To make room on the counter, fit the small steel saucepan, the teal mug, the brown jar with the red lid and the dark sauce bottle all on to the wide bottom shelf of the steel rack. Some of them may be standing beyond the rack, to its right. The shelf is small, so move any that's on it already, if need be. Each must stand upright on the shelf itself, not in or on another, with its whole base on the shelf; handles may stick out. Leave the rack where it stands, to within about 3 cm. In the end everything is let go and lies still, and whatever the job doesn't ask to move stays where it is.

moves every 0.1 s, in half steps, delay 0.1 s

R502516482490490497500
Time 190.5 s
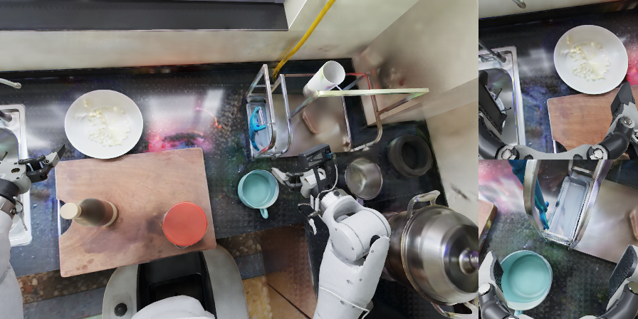C574 R571667283466561572591502541121e582654162 L422663283498558582600501502121e433657159

R504534464481478492500
R508550459477474488481
R508556461477474488481
R504536476487484493488
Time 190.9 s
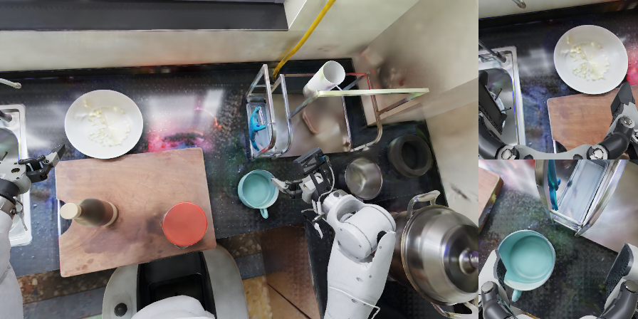C574 R571676275459572556583504556105e590651162 L422663283498558582600501502121e433657159

R499534490490490495460e540480502
R494538495490490497460e540480506
R497544492490488495460
R496530496494492497477
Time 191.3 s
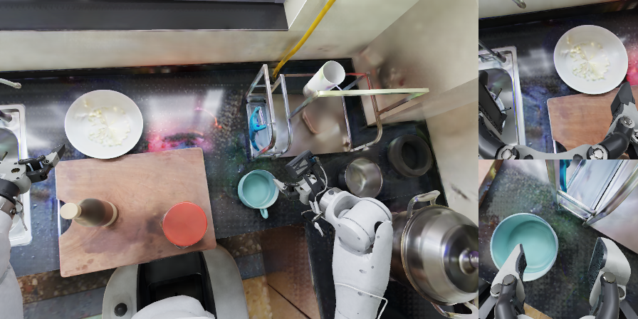C574 R571682274458576549579505561067e596648163 L422663283498558582600501502121e433657159

R496524498496496500480
R498520502498496500488e512494503
R498518502500498500493e512494501
R500516500
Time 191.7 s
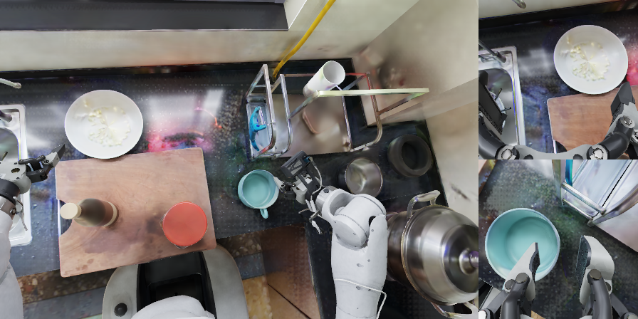C574 R570686273456577546577506563042e597648164 L422663283498558582600501502121e433657159

R498516498498500500500
R498514498
R498514500498498500500
R496512502
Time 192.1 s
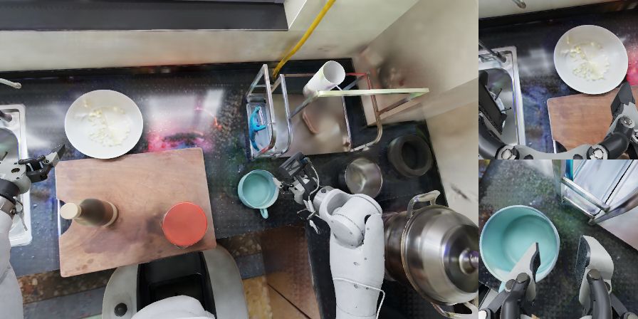C574 R570689273457578545577506563041e598647164 L422663283498558582600501502121e433657159

R498506502
hold
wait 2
R498520502
R496538502
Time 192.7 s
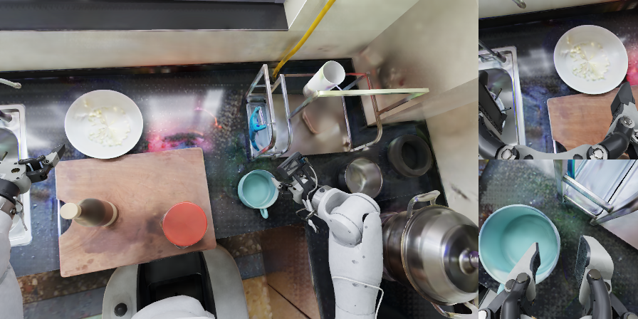C574 R570691273457578545577506564041e597648165 L422663283498558582600501502121e433657159

R492550499
R492550501
R492544501e506498503
R494536501e512494503
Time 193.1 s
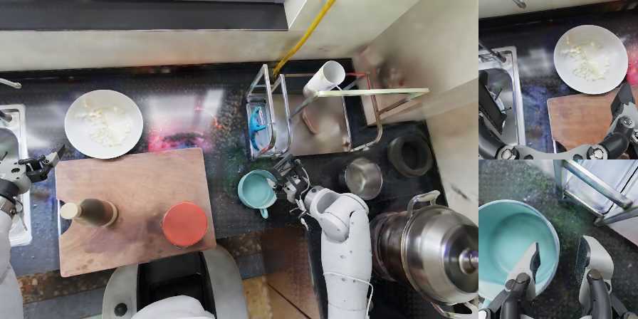C574 R569700274457578545577506564041e595649165 L422663283498558582600501502121e433657159

R498522498498498498460
R500510498498500498460
R500500500500500500473
R500500500500500500493
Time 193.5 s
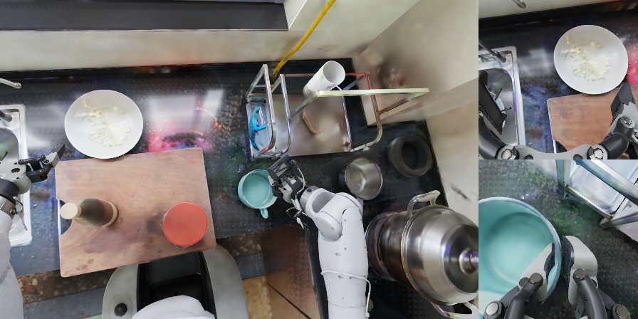C574 R568703274457578545577506564007e596649165 L422663283498558582600501502121e433657159

R500500500500500500495
R500500500500500500495
R500500500500500500495
R500490500
R500478500
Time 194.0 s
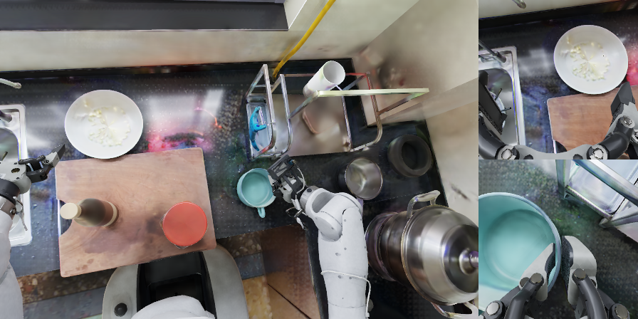C574 R568703274457578544577506564006e597648165 L422663283498558582600501502121e433657159

R502462502
R502450502
R502466502
R500486502
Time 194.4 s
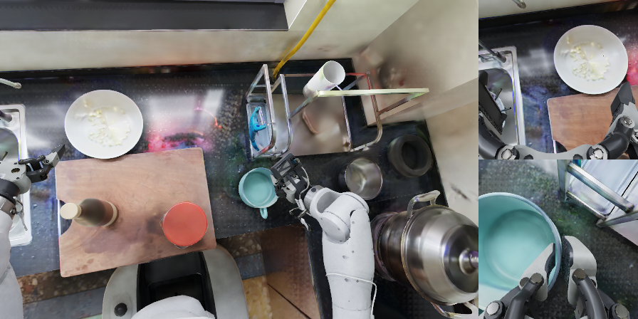C574 R568697274457579544577506564006e598647165 L422663283498558582600501502121e433657159

R500498502e508494499
Re508494499
hold
hold
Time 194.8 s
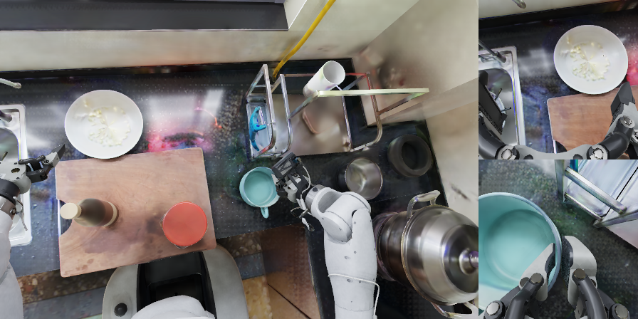C574 R569696274457579544577506564006e599647165 L422663283498558582600501502121e433657159

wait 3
R514484497500504500495
R529468493500508500495
R551462489500512498495
R564466489500516498495
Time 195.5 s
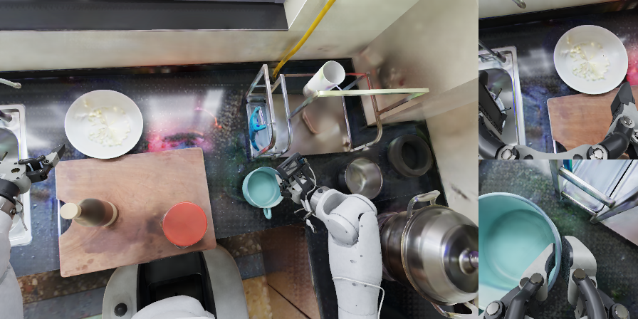C574 R573691273458578546579507560006e600645163 L422663283498558582600501502121e433657159

R574470488500518498495
R574472488500520498495
R573476490500522498495
R573478492500522500495
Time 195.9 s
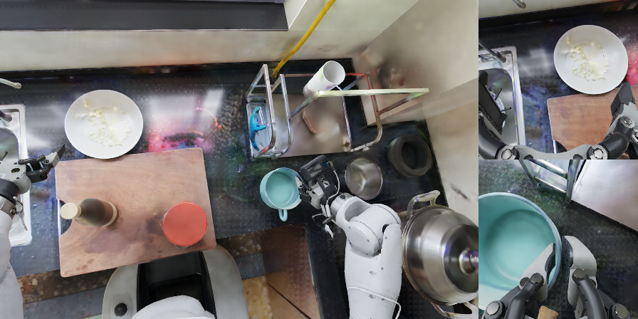C574 R585686271464578551586506551006e601643159 L422663283498558582600501502121e433657159

R575480496500524500495
R578484500498528498495
R577488510498530498495
R574490520500532500495
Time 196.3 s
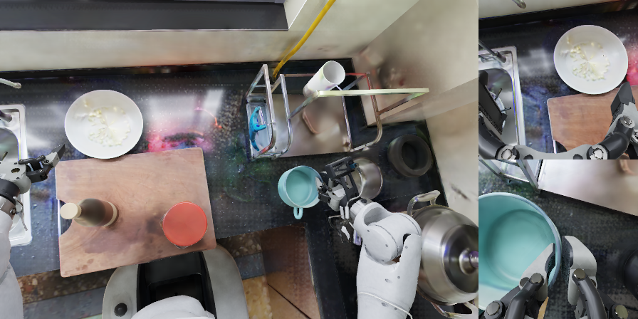C574 R599682271474579556594506535006e600642157 L422663283498558582600501502121e433657159

R569496535500536500495
R566500543500538500495
R553502552500538500495
R547502555500540500495
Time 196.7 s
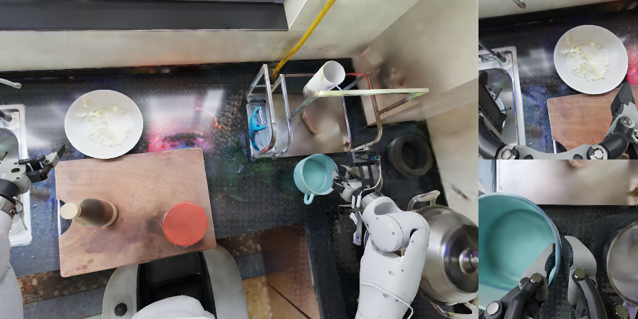C574 R613682278489579561599507509006e600645162 L422663283498558582600501502121e433657159

R532502560500538500495
R526502563500538500495
R513502568500538500495
R507502571502538500495
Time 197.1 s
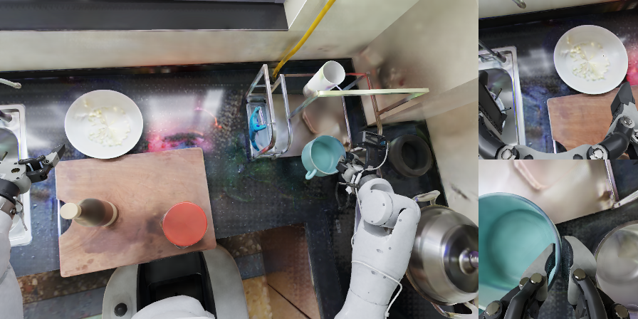C574 R621684290510579560597506476006e598650176 L422663283498558582600501502121e433657159

R492504574502536500495
R482506575500534500495
R472508575500530502495
R472508575502526502495
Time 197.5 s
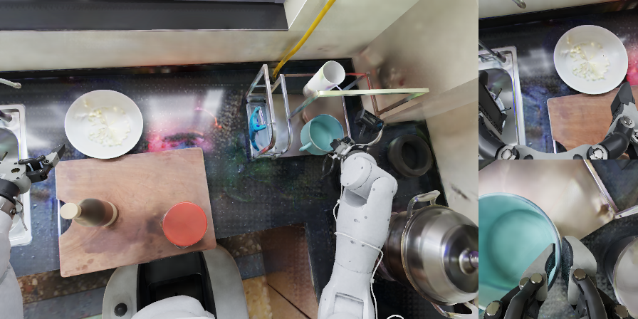C574 R620685302524579556589506454006e596653189 L422663283498558582600501502121e433657159

R478516572502518500495
R487522571502512500495
R493516544500508500495
R500514536
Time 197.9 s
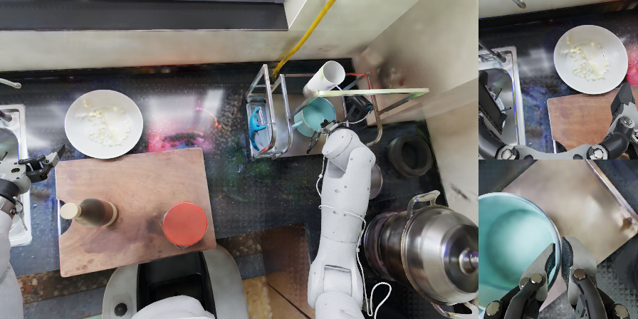C574 R616690316530579553582507443006e591653204 L422663283498558582600501502121e433657159

R506518537e497492532
R506520537
R505512525
R506510521
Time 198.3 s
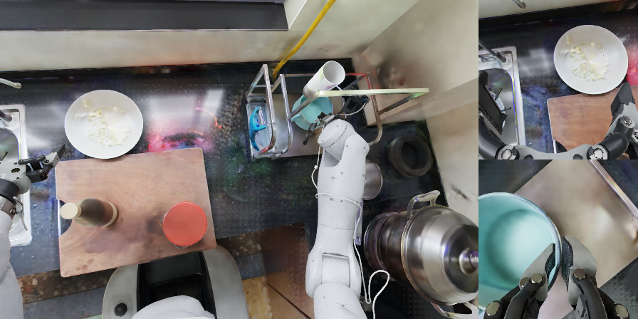C574 R617693321531579553582507443006e589653209 L422663283498558582600501502121e433657159

R502510518
R500510516
R501508514
R501508512
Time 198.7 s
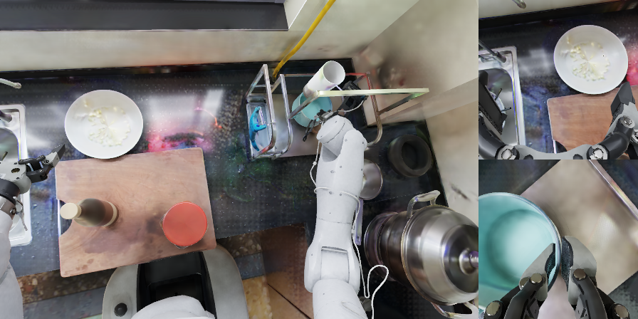C574 R618696325531579553582507442006e588652212 L422663283498558582600501502121e433657159

R501508510
R501508508
R501510508
R499506506
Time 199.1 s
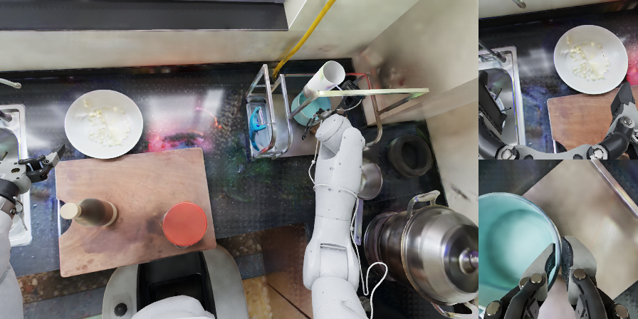C574 R618698326531579553582507442006e588652213 L422663283498558582600501502121e433657159

R500502504
R500498504
hold
hold
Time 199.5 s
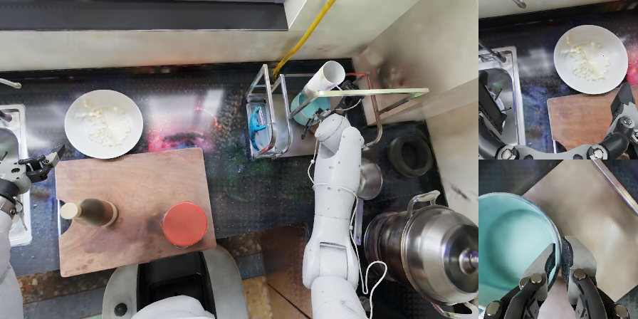C574 R618698326531579553581507442006e587652214 L422663283498558582600501502121e433657159

R500498502500500500519
R500498502500500500519
R500500500500500500515
hold
hold
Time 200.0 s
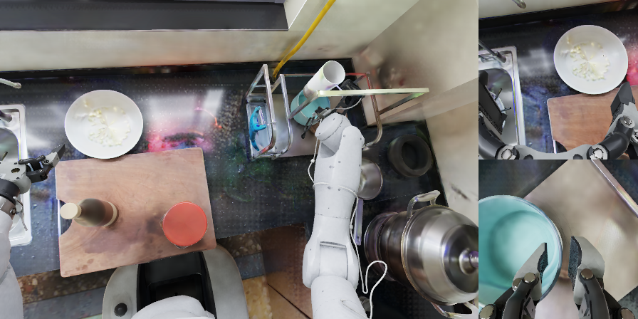C574 R618698327530579553582507443023e587651214 L422663283498558582600501502121e433657159

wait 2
R498480496
R499458492
R499450488504496498500
R498456482506494499500
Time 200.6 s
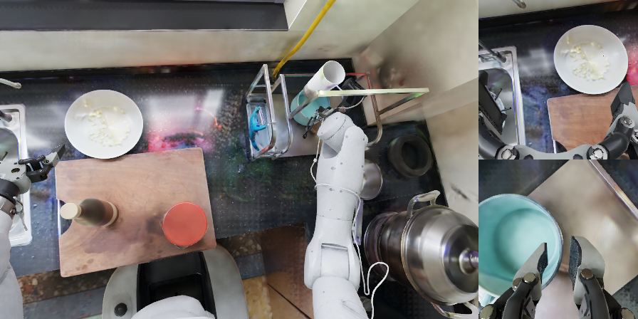C574 R617693326530579553582507443023e588652212 L422663283498558582600501502121e433657159

R490464465508488501509
R485462454510482501509
R484468440512478501520
R481472434514474501515
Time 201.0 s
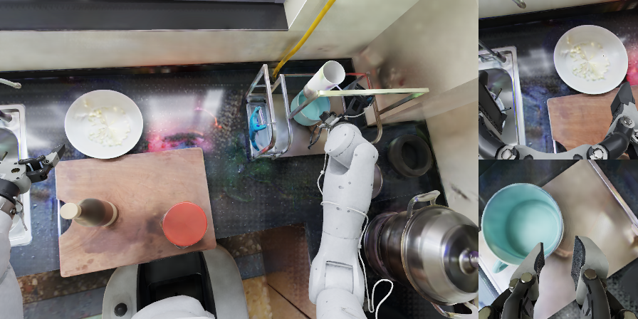C574 R614685319523575561587511453034e592653202 L422663283498558582600501502121e433657159

R479476429514472503524
R477478429512472503516
R477478431510470503524
R473480433508468503516
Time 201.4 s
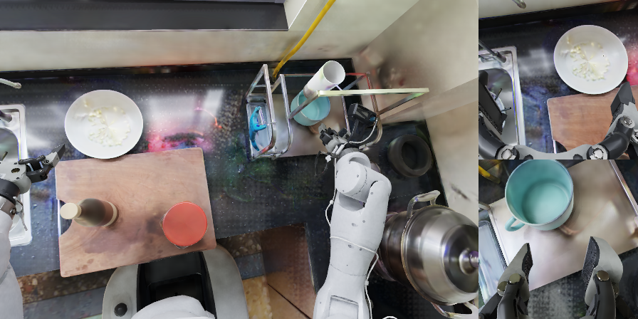C574 R608679307507569572595517474062e594654184 L422663283498558582600501502121e433657159

R471480435506466503525
R468480436506464503517
R466478440504464500524
R464480442504464500516
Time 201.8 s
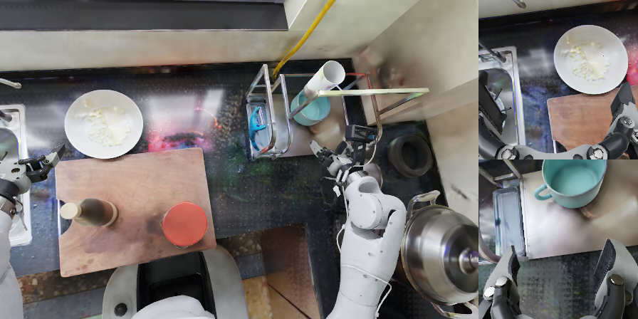C574 R601675294486565574598520501091e596651170 L422663283498558582600501502121e433657159

R455480445502464498524
R453482447502464498516
R447482452502464498513
R446486456502466498505
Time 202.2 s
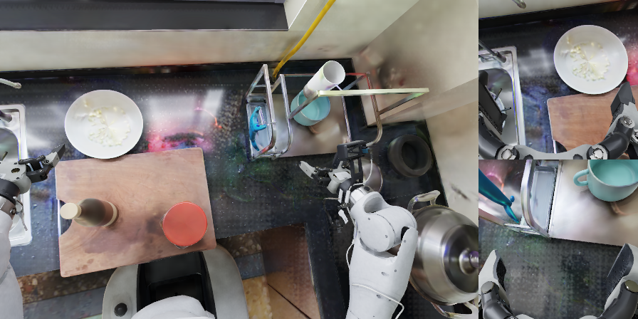C574 R590670284467563570594519528117e598646162 L422663283498558582600501502121e433657159

R442486460502466496500
R442486460502466496500
R440486460502466498500
R440486460502466498500
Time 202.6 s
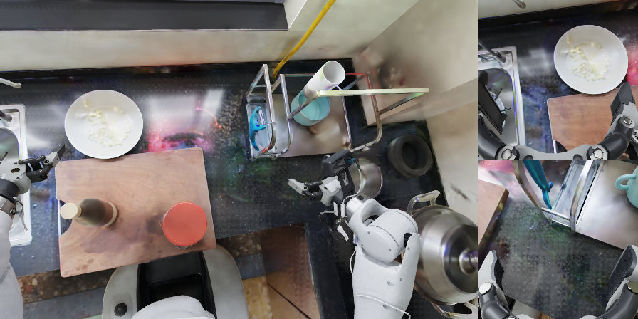C574 R576667274449562560583517553120e600642158 L422663283498558582600501502121e433657159

R440486460502466498500
R438488459502466498500
R438488461502464498500
R436488461502464498500
